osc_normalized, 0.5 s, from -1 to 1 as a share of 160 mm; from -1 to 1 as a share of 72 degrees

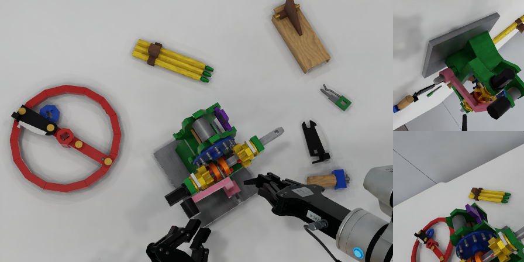R 302 -49 141, 59 59 -55, 17 -76 -63, 11. L 245 55 155, 79 -56 -24, 58 60 55, 12. Camera 165 64 935, 27 -3 -96, -11 -99 0

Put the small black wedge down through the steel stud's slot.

[-0.011, 0.140, -0.225, -0.465, 0.001, 0.196, 1.00, -0.036, -0.014, -0.020, -0.029, 0.031, 0.002, 0.62]
